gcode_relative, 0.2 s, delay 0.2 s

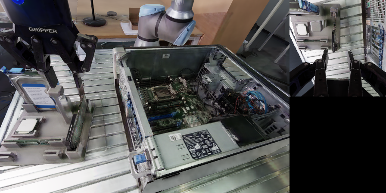R 333 446 220, 0 0 -100, -98 20 0, 42. Camera 267 689 418, -28 -63 -72, -95 28 12

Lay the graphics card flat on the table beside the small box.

G91 G1 X1.6 Y-0.4 Z-11.1 A0.0 B0.0 C0.0 S41.8
